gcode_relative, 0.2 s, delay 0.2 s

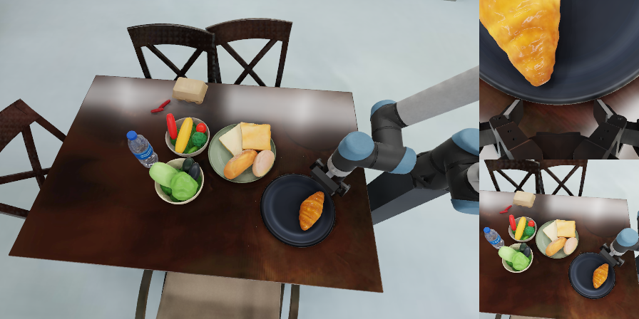R 411 83 12, 1 0 -100, 70 -71 0, 85. Camera 695 431 854, 3 -45 -89, -100 -7 0

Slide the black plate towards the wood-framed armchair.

G91 G1 X4.9 Y10.4 Z0.0 A0.1 B0.0 C-2.3 S84.9
